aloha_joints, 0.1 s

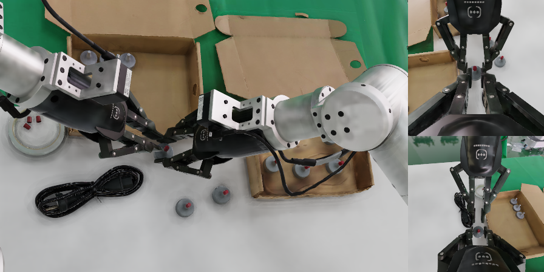R joints 40 13 -127 80 46 -71 39, 357 43 83, 10 49 -87, 98 -20 0, 32. L joints -58 -28 126 -42 -88 85 19, 360 74 135, -13 -70 -70, -98 19 0, 15. Camera 141 210 865, 28 -28 -92, -11 -96 26
[-1.015, -0.481, 2.193, -0.727, -1.543, 1.490, 0.337, 0.12, 0.691, 0.219, -2.220, 1.388, 0.796, -1.232, 0.679, 0.26]

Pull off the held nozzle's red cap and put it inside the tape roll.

[-1.012, -0.441, 2.203, -0.684, -1.532, 1.455, 0.359, 0.11, 0.691, 0.219, -2.220, 1.388, 0.796, -1.231, 0.678, 0.00]
